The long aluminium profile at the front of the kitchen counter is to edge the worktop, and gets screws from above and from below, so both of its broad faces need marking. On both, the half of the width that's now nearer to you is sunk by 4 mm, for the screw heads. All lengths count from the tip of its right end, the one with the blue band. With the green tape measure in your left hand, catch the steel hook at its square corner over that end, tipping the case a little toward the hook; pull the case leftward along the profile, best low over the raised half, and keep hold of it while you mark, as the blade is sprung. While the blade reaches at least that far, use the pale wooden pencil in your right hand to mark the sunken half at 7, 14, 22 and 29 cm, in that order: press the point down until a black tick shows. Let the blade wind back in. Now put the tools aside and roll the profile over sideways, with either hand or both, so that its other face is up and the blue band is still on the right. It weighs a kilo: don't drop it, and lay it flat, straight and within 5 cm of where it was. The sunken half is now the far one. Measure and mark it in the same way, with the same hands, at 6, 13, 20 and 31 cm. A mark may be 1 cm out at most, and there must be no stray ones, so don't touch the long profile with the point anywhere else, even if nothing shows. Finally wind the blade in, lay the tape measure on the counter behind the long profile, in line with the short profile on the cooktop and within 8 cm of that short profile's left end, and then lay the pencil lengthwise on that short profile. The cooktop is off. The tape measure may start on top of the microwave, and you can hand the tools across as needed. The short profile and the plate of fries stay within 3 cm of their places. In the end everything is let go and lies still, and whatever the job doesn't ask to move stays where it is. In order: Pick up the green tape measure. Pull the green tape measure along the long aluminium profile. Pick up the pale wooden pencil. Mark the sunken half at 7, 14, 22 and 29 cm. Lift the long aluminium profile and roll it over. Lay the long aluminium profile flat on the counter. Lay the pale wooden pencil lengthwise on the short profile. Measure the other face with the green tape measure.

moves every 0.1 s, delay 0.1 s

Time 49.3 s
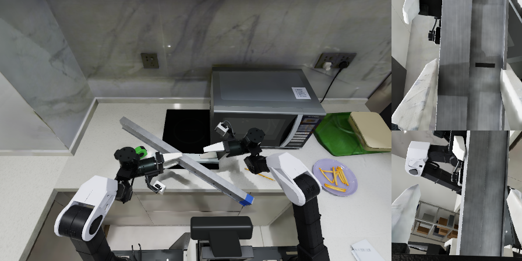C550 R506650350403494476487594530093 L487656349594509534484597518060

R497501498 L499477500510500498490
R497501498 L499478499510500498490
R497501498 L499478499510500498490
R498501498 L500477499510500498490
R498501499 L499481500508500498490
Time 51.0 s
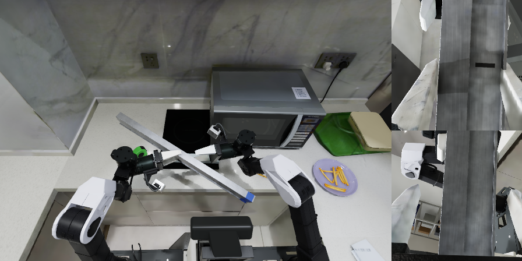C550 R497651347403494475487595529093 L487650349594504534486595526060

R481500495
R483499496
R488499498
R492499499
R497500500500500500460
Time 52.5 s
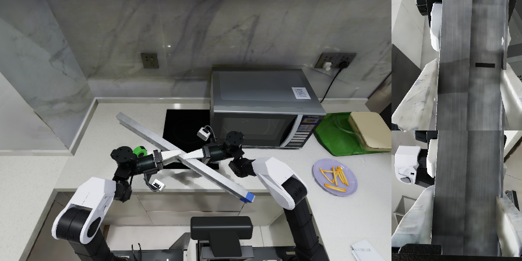C550 R489651345404494474487595528060 L487650349594504534486595527060

L500501500500500500529
L500500501500500500529
L499501501500500500524
R500496499 L499504501499500501505
R501494499 L494504499
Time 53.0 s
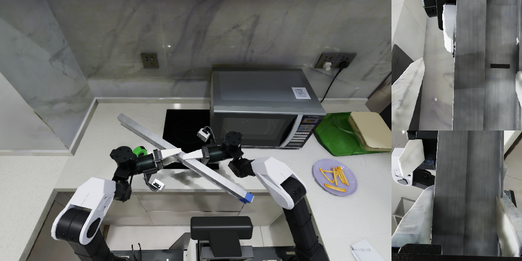C550 R488653346403495475488596527060 L487649349594503533487595528088

R501494499 L488504497
R501495499 L472502494498498500500
R502495501 L459502492498496500500
R502499504503501500490 L449493498496491499489
R500500500500500500490 L500500500500500500489
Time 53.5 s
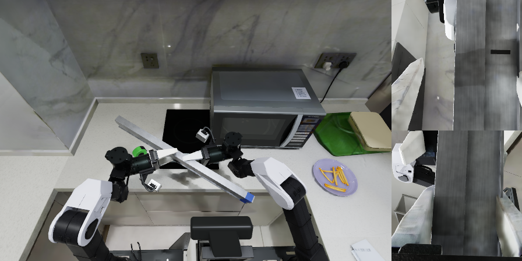C550 R488653344404496472488595527060 L482648348594503534487595528087

R500500500500500500490 L500500500500500500493
R502503502 L512506494498506500500
R500504501 L514509493497507500500
R500503502 L512508495498505500500
R499502502 L509506494498505501500
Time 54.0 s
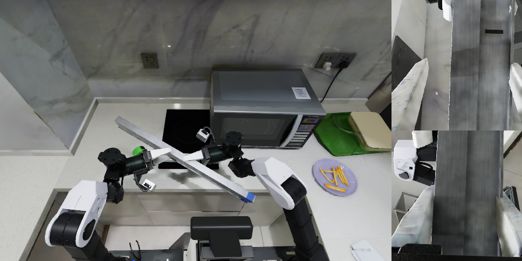C550 R489653344404496471487595527060 L479648349593502537486595528080

R498501501 L507505493497505501500
R498501501 L507505493497504500500
R498501500 L506504493498504500500
R498500500 L506504493498504500500
L505504494498503501500
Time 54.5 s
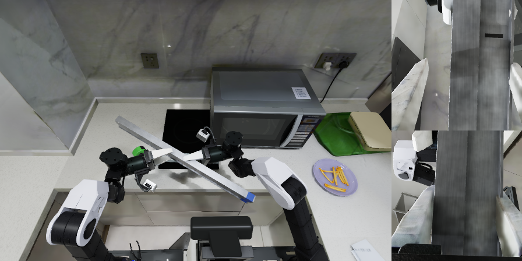C550 R489653344404496472488595527060 L480648349593502536487595528080

L503503496
L502502497
L501501499
L501501499
L497503498499501500515
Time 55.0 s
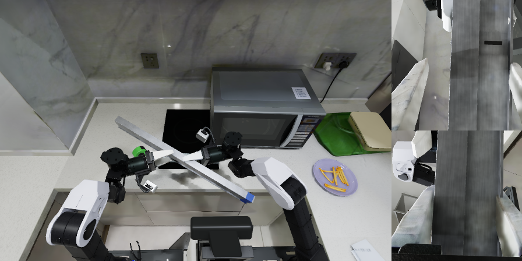C550 R488653344404496472488596527060 L481649348594503534487595527080

L491504498500500500515
L480505496499499500509
R501498501 L470506496498498500500
R504497503 L470505499498496500500
R504496503 L475505504497494500500
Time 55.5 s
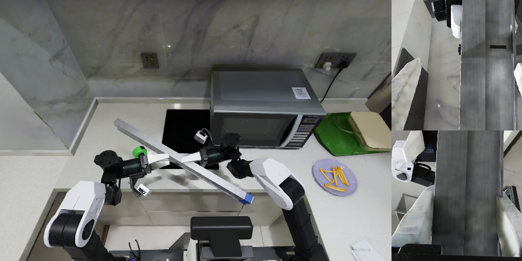C550 R487655344404496472489596525060 L476648343596502528489594531095

R502492497502499501490 L484507506496494499500
R500491494503498502490 L490507507496494499500
R500491495503498502490 L492508508496495500500
R500493496 L493508508495496500500
R500496498 L492507508496495500500
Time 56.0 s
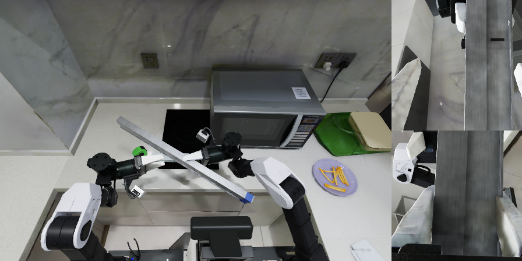C550 R488655345404496473489596526060 L473648342596502529488594532095

R499498499 L492506508497495500500
L495505506497497500500
L497504504
L498502502
L499501502
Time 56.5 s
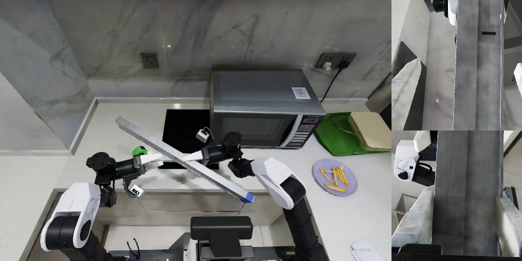C550 R488654344404496472488596527060 L472649343595503531488595529095

hold
hold
hold
L483497504498495499495
L467494509495491498495
L449488518490484495486
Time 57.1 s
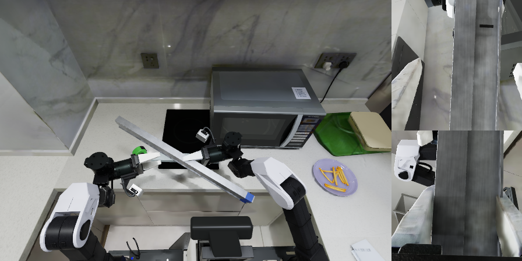C550 R488654344404496472488595527060 L468649345593503536487596525092

L441483525487479494489
R499504501502500499490 L435479523488477493483
R499507502504499498490 L434477518488477492488
R497516504509498495490 L432478511489476491486
R496524506513496493490 L432477506489476490492
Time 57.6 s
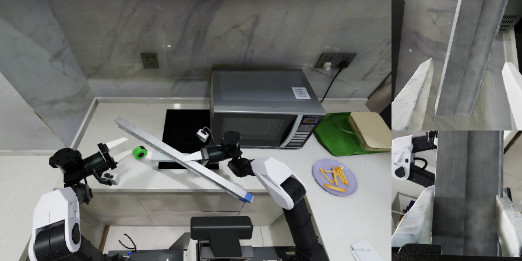C550 R488655345404499472489594533060 L438642354576503565496600500068

R495532508516495491490 L434477499491477490495
R495539510519494490490 L436478495492478490500
R494543511519494489490 L453483493494484492500
R494544510518494488490 L469488493496489494500
R493545509518493489490 L486494496499495497500
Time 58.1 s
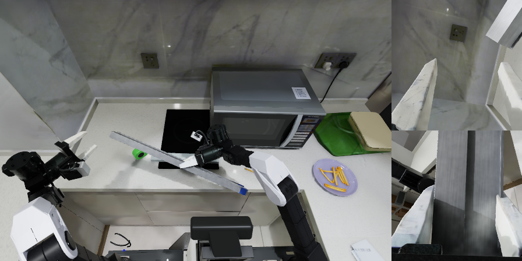C550 R485670350407524471499574567060 L410633353551504586515598486062

R492545506518492489490 L495497498
R491545505518492490490
R492545505518493490490
R492545504518493490490
R492544503518492490490
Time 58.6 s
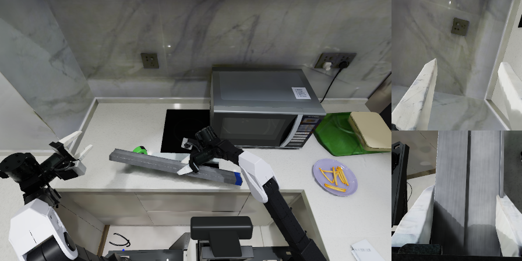C550 R482690356417552480503539592060 L408632352549504587517598486062

R491543503518492491490
R490542502518493491490
R492539500514494493490
R494535498510494495490
R497531495504496497490
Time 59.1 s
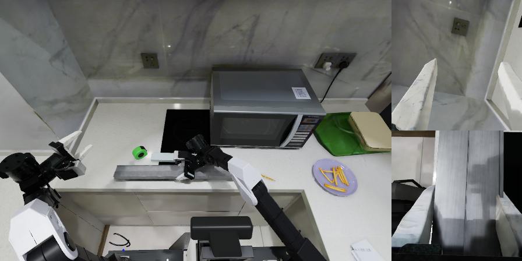C550 R479708361428569495498504600060 L408632352549504587517598486062

R499527495
R500521494497498501490
R500516495497498501490
R502515494497498500490
R503515493496498499490
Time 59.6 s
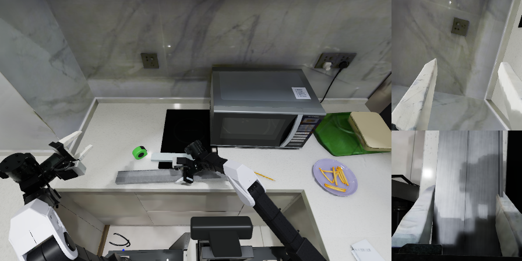C550 R477716362428569498496499600060 L408632352549504587517598486062

R504515493496499499490
R504514493496499498490
R504513492495499498490 L500502502498500499500
R504511492495499498490 L499505504497501498500
R504511492495499498523 L498510509495501495500
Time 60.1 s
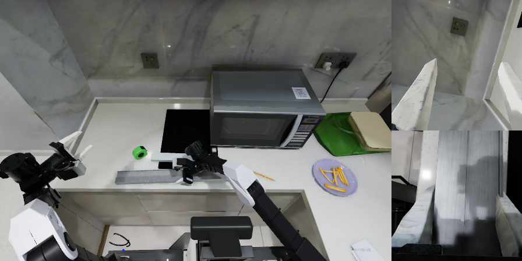C550 R477717362428569498496498600060 L408633352549504587518597485062

R505511492495499498523 L496515513493501493500
R505511492495499498520 L496525518488502489500
R507521492495500495500 L495529522486502487500
R510516494495500495500 L496533523485502487500
R513508495496500496500 L498534523485501487500
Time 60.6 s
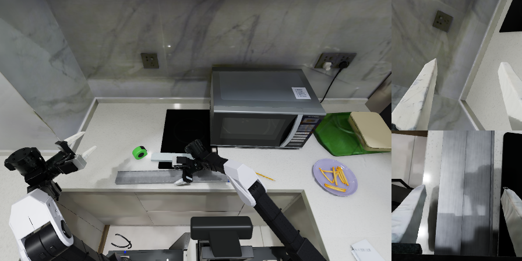C550 R476714361426567497495498600081 L406642359551510585533589469062

R521490498498500498500 L500535521484501487500
R529476501498501498500 L501536520484502487500
R543471505499504494492 L501538519484502487500
R553474506499506490492 L502539518484501488500
R565485505497509484482 L505540516483501488500
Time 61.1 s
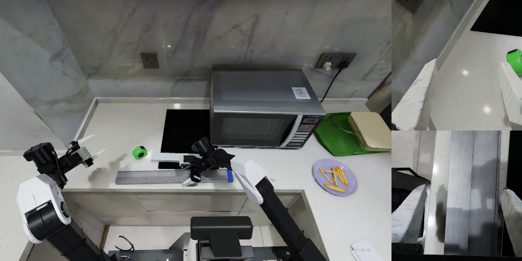C550 R489710360432573495496503600077 L405660368556520580551568448062

R571491505496510481486 L506539515483502488500
R573494504495510480479 L507540514483502488500
R573495504495510480486 L508540513483501489500
R572496504496511480480 L510541511483501489500
R573497503496511481486 L511541509482501489500
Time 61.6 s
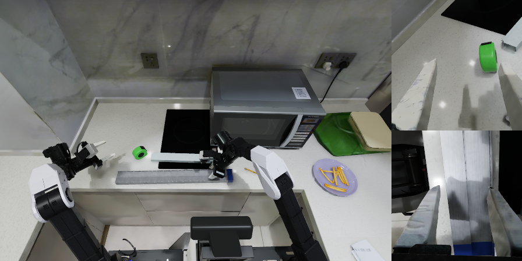C550 R521708362459591499513507599049 L408679374562529573562538431062

R573497502495510481481 L511541507482501490500
R573497502495510480487 L511541506483501491500
R573499502495510480492 L511535504485501492500
R572498503495510480500 L510530503487501493500
R570498503495511481500 L507519502491501496500
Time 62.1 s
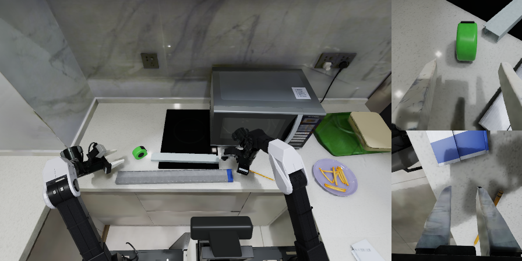C550 R555707364492600497531505595028 L412697376569537563565507425062

R567500503495510482500 L505512502495501498500
R550503500495507487500 L503505501
R534505499496505491500 L502502501
R517505499497503496500
R507504498
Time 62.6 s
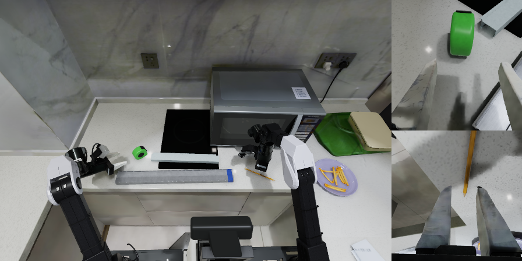C550 R579705366514599493542500591028 L414701376570538560565500424062

R503504498
R503504498
R503504498
R503504498
R502503498
R501502499
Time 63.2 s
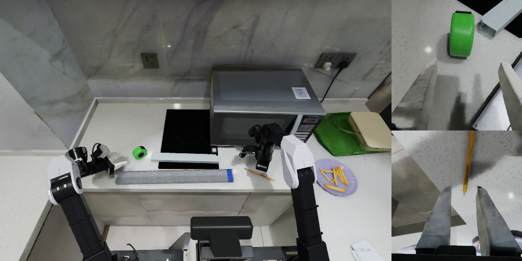C550 R580706366515599492543501590028 L414701376570538560565500424062

hold
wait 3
R501506499 L503503505
R502512499 L507507510500501500500
R504522498 L515513518500503500500
R505528498 L520517524500504500500
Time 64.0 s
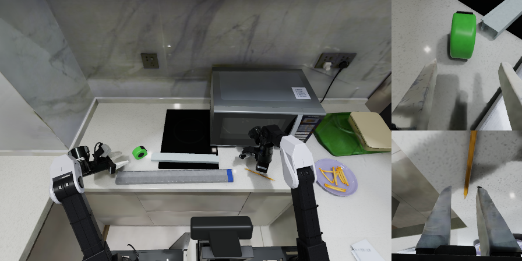C550 R580709366515599492543501590028 L416703379571539559564499423062

R505526496 L521517522501503501500
R504522496 L519515518
R502516498 L517512513
R501513499 L516512510
R501508499 L512510506
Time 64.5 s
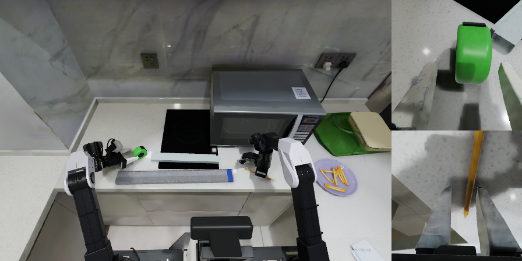C550 R582719365515599492544501590028 L424710389572539558562500422062

R501506499 L508508504
R501503500500500499473 L503503502500500499460
R500502500500500499473 L501502500500500500460
R500501500500500500485 L500501499500500500460
R499500500500500500495 L500500499500500500467
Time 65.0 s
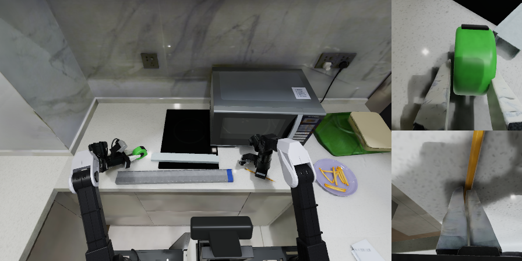C550 R582721365515598492544501590006 L427712390572539557562500422034

R499496500500500500495 L500497499500500500467
R499492500500500500495 L499494498500500500467
R499483500 L498486498
R498474502 L497478497
R498476504 L496472498
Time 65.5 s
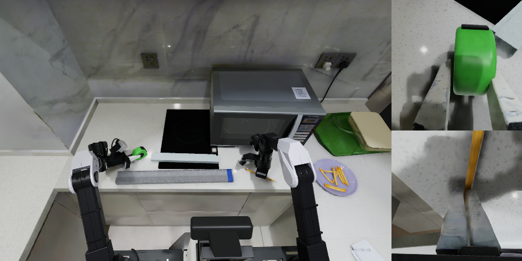C550 R582719364516598489544503590006 L427711389572540556562497422034

R498480504 L494468501
R498489502 L495474501
R498494502 L497480501
R498496502 L498488501
R499497501 L499491501
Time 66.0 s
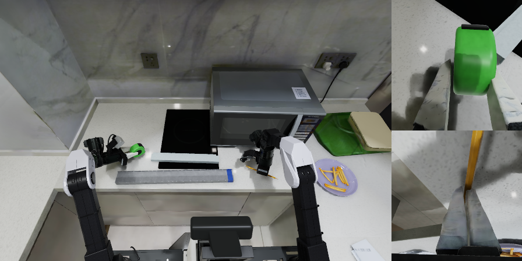C550 R582713364516598490544502590006 L426703388572541556562498422034

R499497501 L499493501
R499497501 L499493501
R499497501 L499493501
R499498501 L499493501
L499495501
L499497501
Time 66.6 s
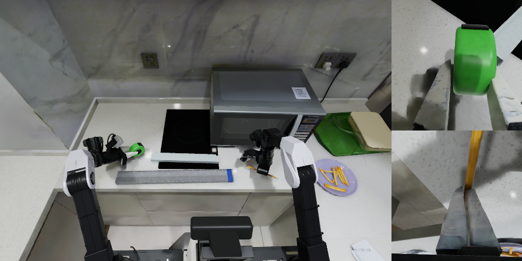C550 R582713365516598491543502590006 L426702388572540556562498422034

hold
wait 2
R499499500501500502495 L509498498500502500490
R499498500502500504495 L517497495499503501490
R497494501505501508495 L539496489499506503490
R497491501507501511495 L558496484498509505490
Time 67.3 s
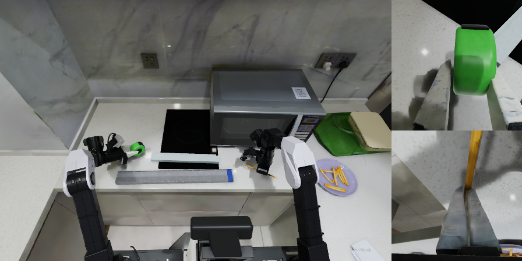C550 R581712365512599493544501590006 L429700388573540556561500421034

R497487501509501515495 L571495480497511505490
R497484501511501518495 L573495479497511505490
R497482502512502519495 L573496479497511505490
R498481502512502518495 L573497478497512505490
R497481502511502518495 L572499477497512505490
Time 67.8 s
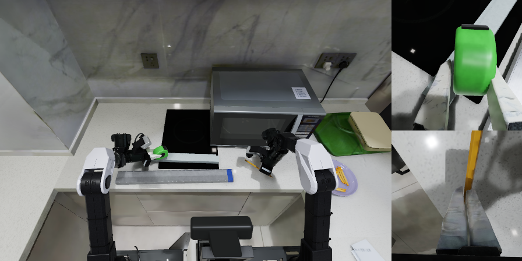C550 R577707366483598508545501589006 L460697381577548542547502412034

R497482501511502519495 L571500477497512506490
R497483501512502519495 L571501476497512506490
R498484501511502518495 L572500477497512506490
R498484501511501518495 L572499478497512506490
R497484501511501518495 L572499478498513506490
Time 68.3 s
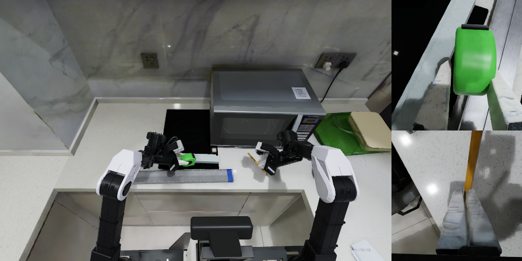C550 R573699368452584525546501589006 L494697371578558525529502404034

R498485500511502518495 L572501478498513506490
R497486500511502519495 L572502478497512506490
R497486500511502519495 L571502479498511506490
R497487500510502518495 L570502480498511505490
R498489500508502515495 L559511487499507503490
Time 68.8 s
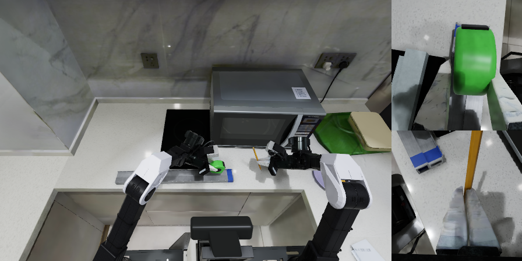C550 R570691369428557539547499588006 L527696362575566507509500400034

R498491500507501513495 L548521494500504502490
R499495499505501509495 L525526498
R500499499503501506495 L508524500
R501501498501500503495 L500517501
R501502499 L499513501
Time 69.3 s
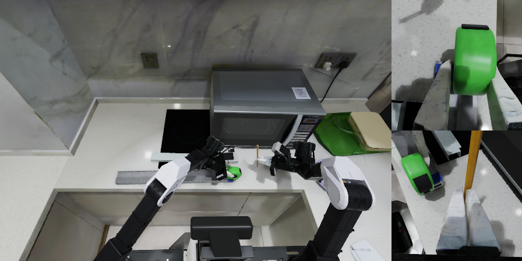C550 R569686370420540545549499587006 L543704360574567502502500400034

R501503499 L495510500
R501502499 L491507500
R501502499 L485505499
R501502499 L481504500
R501502499 L475503500498498502490
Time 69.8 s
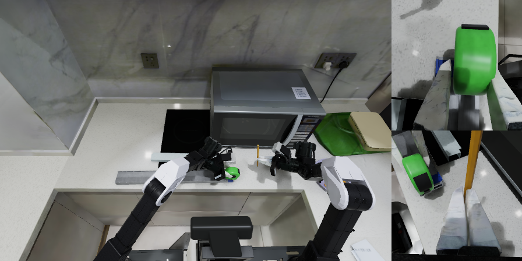C550 R569686369420539545549499587006 L540705360575566502502501400034

L472502499498498502490
L469500499
L467498500
L473499500
L480501500
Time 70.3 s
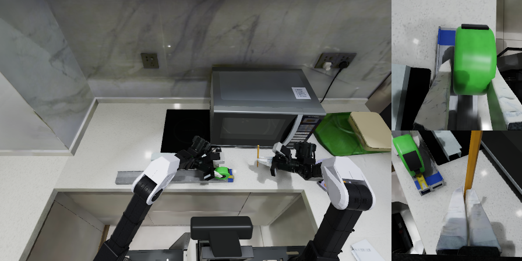C550 R569687369420539545549500587006 L528703359575566502503500400034

L490503500
L495504500
L497504499
L497504499
L497504499
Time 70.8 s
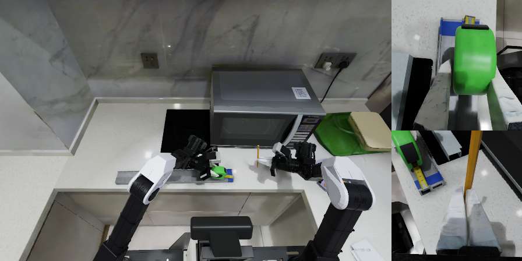C550 R569687369420539545549500587006 L526702360575566502503500400034

L497504499
L497504500
L498503500
L499502500
L499502500
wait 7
L492500500
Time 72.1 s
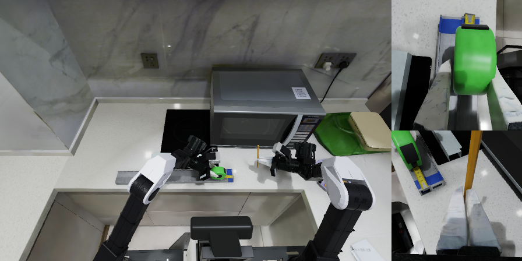C550 R569687369420539545549500587006 L525703359574567502504499400034

L485500500
R489502500 L467499500
R477503500 L453498500
R457506499 L442497500
R443508498 L438498500
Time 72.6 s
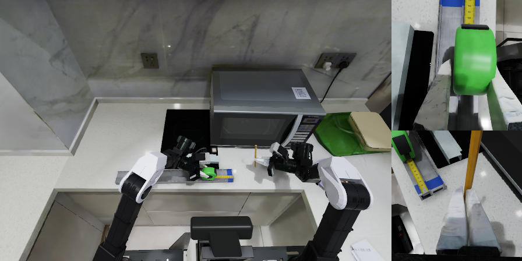C550 R565687370420539547550500586006 L512704359574567502502500400034

R438511495501493502495 L437498499
R440513493501488505495 L437500499
R449516493502482508495 L436502499498498501490
R455519493503477511495 L436503499498498501490
R465519496503478511495 L435505500498497502490
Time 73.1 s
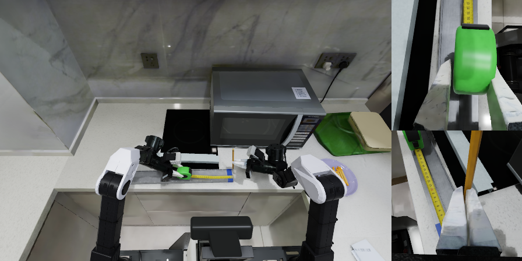C550 R540690367410529533534500594006 L483701358576565502500502400034

R471521496502480510495 L435505500497497503490
R482522498500488505495 L438505500497497502490
R490524500499496501495 L441503502498497501490
R495522499 L456503502499498502490
R496520499 L470503502499498502490
